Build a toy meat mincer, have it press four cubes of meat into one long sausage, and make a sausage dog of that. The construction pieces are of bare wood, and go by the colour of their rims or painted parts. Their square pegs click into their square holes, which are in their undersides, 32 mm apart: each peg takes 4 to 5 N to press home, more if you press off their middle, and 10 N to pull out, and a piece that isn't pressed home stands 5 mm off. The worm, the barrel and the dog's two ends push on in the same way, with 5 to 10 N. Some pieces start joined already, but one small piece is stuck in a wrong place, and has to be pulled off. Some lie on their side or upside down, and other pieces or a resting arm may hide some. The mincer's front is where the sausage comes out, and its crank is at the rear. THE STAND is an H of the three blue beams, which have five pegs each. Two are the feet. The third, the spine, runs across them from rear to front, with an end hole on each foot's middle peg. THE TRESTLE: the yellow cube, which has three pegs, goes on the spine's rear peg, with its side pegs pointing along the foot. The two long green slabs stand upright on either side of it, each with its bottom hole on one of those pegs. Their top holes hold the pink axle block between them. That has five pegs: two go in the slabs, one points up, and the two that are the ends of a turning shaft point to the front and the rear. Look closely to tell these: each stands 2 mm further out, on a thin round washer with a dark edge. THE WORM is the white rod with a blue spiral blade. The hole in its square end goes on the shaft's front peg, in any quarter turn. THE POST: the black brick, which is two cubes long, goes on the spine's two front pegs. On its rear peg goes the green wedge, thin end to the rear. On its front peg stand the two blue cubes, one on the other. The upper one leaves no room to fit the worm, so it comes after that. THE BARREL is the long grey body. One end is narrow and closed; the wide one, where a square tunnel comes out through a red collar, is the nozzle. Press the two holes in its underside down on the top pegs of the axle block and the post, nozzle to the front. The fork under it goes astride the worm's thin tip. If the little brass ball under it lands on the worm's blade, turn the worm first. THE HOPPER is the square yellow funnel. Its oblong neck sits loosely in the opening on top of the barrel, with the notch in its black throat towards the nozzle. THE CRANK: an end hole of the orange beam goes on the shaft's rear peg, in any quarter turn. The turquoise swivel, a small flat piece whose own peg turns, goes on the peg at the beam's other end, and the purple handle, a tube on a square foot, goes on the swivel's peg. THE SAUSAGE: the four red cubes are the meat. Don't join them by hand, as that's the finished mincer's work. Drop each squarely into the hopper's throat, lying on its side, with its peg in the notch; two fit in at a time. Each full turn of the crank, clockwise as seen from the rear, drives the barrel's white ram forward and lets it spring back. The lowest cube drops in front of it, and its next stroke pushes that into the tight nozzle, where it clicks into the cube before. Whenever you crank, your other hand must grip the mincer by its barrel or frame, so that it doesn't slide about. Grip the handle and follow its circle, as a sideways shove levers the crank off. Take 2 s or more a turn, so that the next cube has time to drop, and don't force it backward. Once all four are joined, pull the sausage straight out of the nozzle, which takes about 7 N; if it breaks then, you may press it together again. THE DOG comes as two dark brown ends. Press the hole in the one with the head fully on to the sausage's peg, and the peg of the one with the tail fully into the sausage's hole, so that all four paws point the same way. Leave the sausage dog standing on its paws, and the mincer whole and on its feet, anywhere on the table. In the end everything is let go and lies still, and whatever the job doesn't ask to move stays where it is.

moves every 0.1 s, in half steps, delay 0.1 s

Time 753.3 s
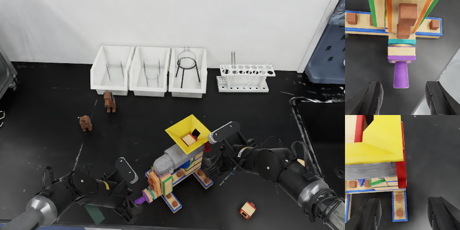C551 R531652340462577552580500560041 L476674314549585521559485421040

R496474506508500506500
R496474506508500504500
R496474506508500504500
R496474506508502506500
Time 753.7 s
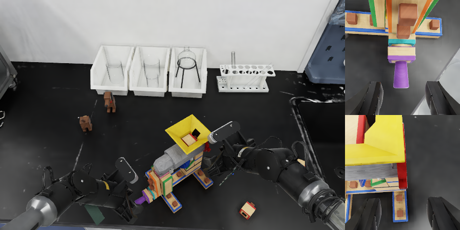C551 R530652340461576552580500560041 L476674314549585521559485421040

R496474506508502506500
R496474506508502506500
R496476506506502504500
R496476506506502504500
R496480506506500504500
R498482506506500504500
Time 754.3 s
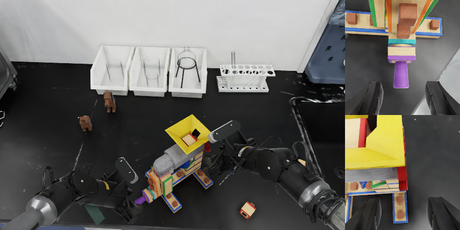C551 R530651340461576553580500560041 L476674314549585521559485421040

R498482506506500504500
R498482506506500504500
R498484506
R500484506
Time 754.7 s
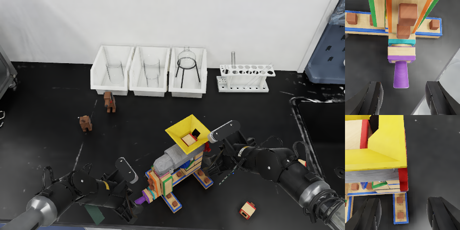C551 R530651340461575553580500560041 L476674314549585521559485421040

R500484504
R500484504
R500486506
R500486506
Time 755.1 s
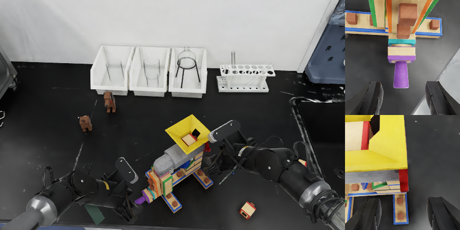C551 R530650340460575553580499560041 L476674314549585521559485421040

R500486504
R500486506
R500488506
R500488504
R500486506
R500488504
R500488504
R498488508
R498488510
R493492516506502502500
R491496522508502502500
R489498521508502502500
R489500519
R491502518
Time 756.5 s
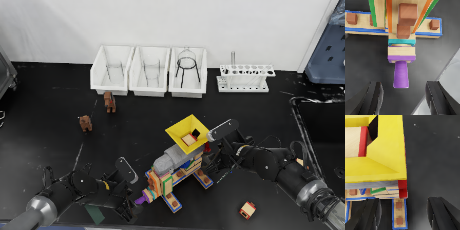C551 R529651342460574555580498560041 L476674314549585521559485421040

R491504518
R491502518
R491498516
R491496514
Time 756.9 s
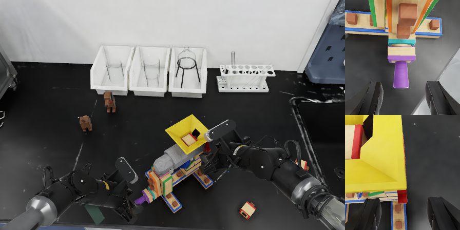C551 R528653344461574555580498560041 L476674314549585521559485421040

R493492512
R494490510
R494490510
R494488510
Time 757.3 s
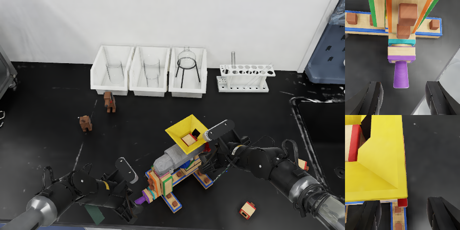C551 R528654344461574555580498560041 L476674314549585521559485421040

R494488508
R494488508
R496488508
R496488508
R496488508
R496488508
R496488508
R496492506
R498496504
hold
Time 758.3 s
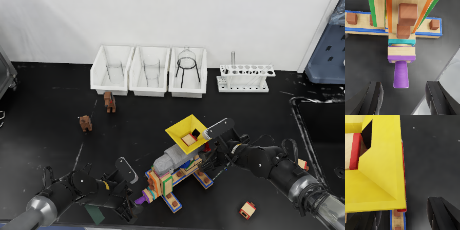C551 R527653345461573556580497560041 L476674314549585521559485421040

hold
hold
R498498500500498500460
R498498500500498500460
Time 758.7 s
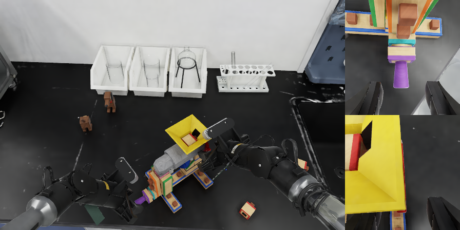C551 R527653345461573556580497560026 L476674314549585521559485421040

R500500500500500500475
R502500500500500500493
R502500500500500500493
R502500500500500500493
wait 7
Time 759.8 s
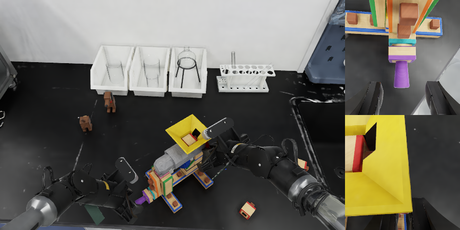C551 R527653345460573556580497560009 L476675314549585520559485421040

hold
L502502502
L502504502
L506510504
L510516506
L514520507502500500500
L514520507
L514520507
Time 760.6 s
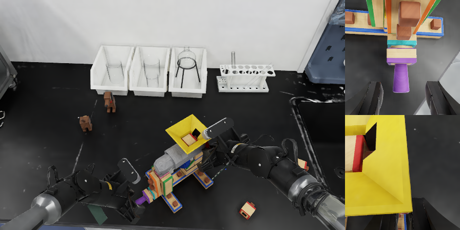C551 R527653345460573556580497560009 L477677315549585520559484421040

L510514504
L508514504
L508514502504500500500
L508516502
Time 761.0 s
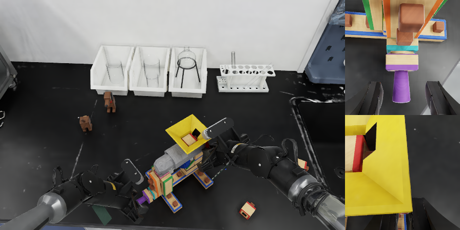C551 R527653345460573556580497560009 L479679316549585521560485421040

L506512502
L506510502
L504506500
L502504500
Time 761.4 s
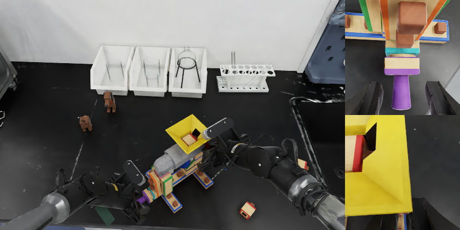C551 R527653345460573556580497560009 L480681316549584521560485421040

hold
hold
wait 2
L500502498500500500495
L500502498500500500495
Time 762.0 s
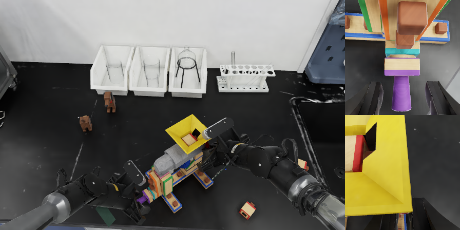C551 R527653345460573556580497560009 L480681316549584522560485421038

L500500498500500500495
L500500500500500500495
L500500500500500500495
L500500500500500500495
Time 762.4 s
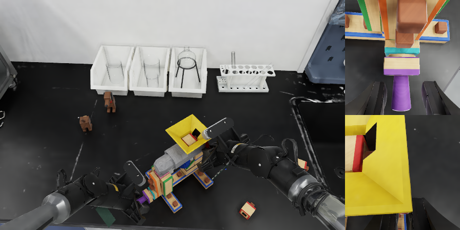C551 R527653345460573556580497560009 L480681316549584522560485421031

L500500500500500500495
L500500500500500500495
L500500500500500500495
L500500500500500500495
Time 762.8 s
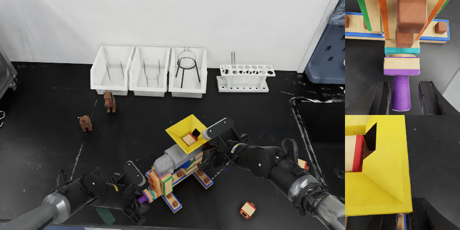C551 R527653345460573556580497560009 L480681316549584522560485421024

L500500500500500500495
L500500500500500500495
L500500500500500500495
L500500500500500500495
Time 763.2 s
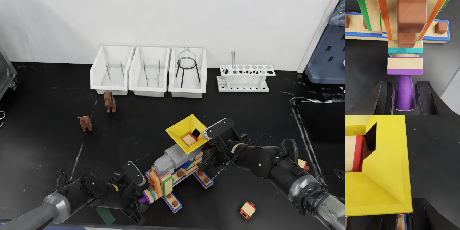C551 R527653345460573556580497560009 L480681316549584522560485421018

L500500500500500500495
L500500500500500500495
L500500500500500500495
L500500500500500500507
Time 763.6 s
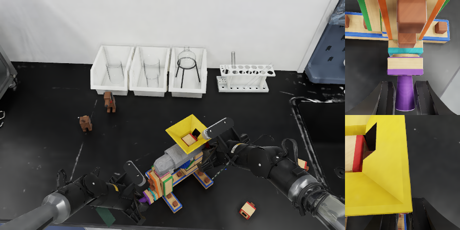C551 R527653345460573556580497560009 L480681316549584522560485421017

hold
hold
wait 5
L491502512
L481504527
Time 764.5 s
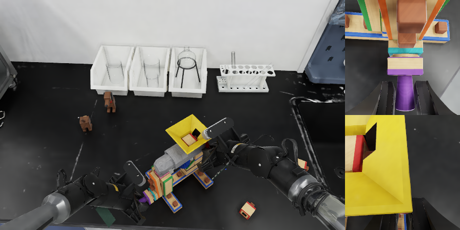C551 R527653345460573556580497560009 L480681316549584522560486421017

L468496544
L461486554
L460468552
L462454550
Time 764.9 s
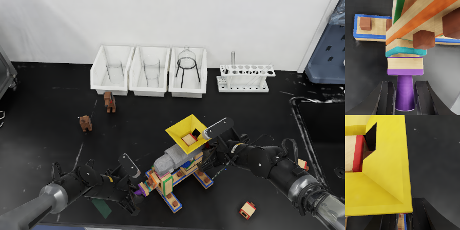C551 R527653345460573556580497560009 L474680323550584522559486421017

L468438542
L474428535
L483418523
L493412512
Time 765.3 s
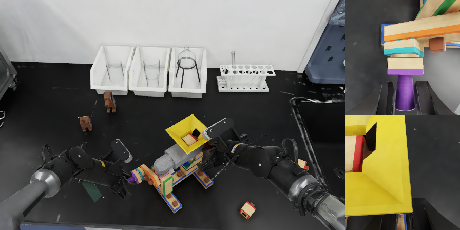C551 R527653345460573556580497560009 L470672329549585520559485421017

L502406498
L511404485
L523408469
L532416458
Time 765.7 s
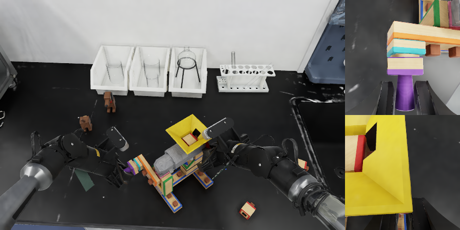C551 R527653345460573556580497560009 L469660329548585522560486421017

L541430446
L549444438
L553462431
L555478429
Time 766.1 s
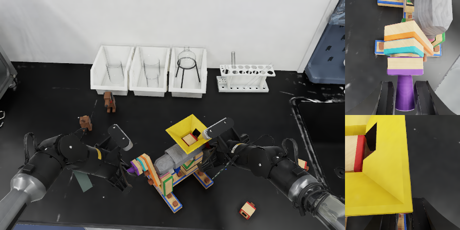C551 R527653345460573556580497560009 L476650321548585522560487421017

L553500431
L547514438
L541530446
L536538452
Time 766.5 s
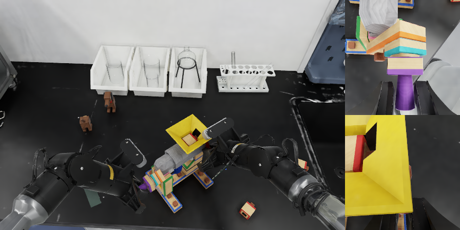C551 R527653345460573556580497560009 L484653310549585520559485421017

L530548461
L524556467
L517564477
L511568485
